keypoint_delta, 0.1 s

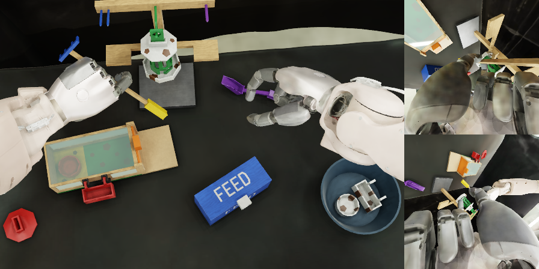R 91 809 325, -67 73 -13, 0 -16 -99, 31, tips -46 -77 199, -43 -116 198, -22 -78 97, -3 -80 91, 16 -86 80. L -164 846 394, 21 74 64, 70 -57 43, 4, tips -38 89 190, -38 102 190, -25 79 98, -3 80 93, 15 86 83. Camera 1055, 0 95 32, 100 0 0

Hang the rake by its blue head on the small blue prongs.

R500500500500501504500499496t500500500i500500500 L498500499497492508499485518t500500500i500500500
